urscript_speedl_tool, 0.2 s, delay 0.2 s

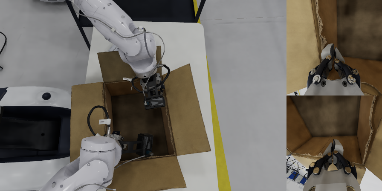R -85 675 70, 9 95 30, -9 31 -95, 0. L 57 678 226, 31 86 -40, -95 30 -9, 0. Camera 813, 0 94 33, 100 0 0

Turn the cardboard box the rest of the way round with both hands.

speedl(in_tool([0.008, -0.039, -0.098, 0.00, 0.00, 0.00]), a=5) # right
rq_move(255) # right
speedl(in_tool([0.049, -0.022, -0.093, -0.02, 0.00, 0.00]), a=5) # left
rq_move(255) # left
